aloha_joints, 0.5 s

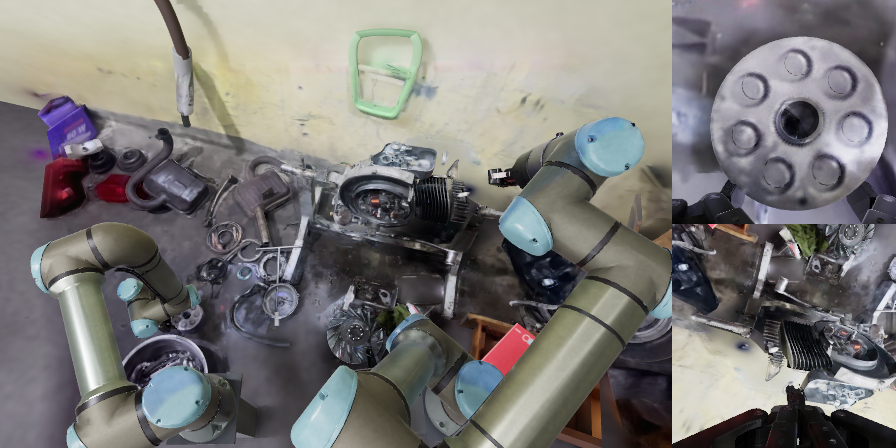R joints 46 -128 111 -96 -70 -42, 373 -364 909, 49 0 -87, -3 100 -2, 0. L joints 118 -5 98 -180 -99 -62, 377 617 25, 0 -17 -99, -100 -2 1, 81. Camera -114 -8 1547, 52 -1 -85, -1 -100 0
[2.056, -0.080, 1.708, -3.133, -1.725, -1.085, 0.92, 0.794, -2.228, 1.935, -1.676, -1.230, -0.728, 0.00]

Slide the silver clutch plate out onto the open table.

[2.044, -0.077, 1.717, -3.145, -1.727, -1.097, 0.92, 0.794, -2.228, 1.935, -1.676, -1.230, -0.728, 0.00]
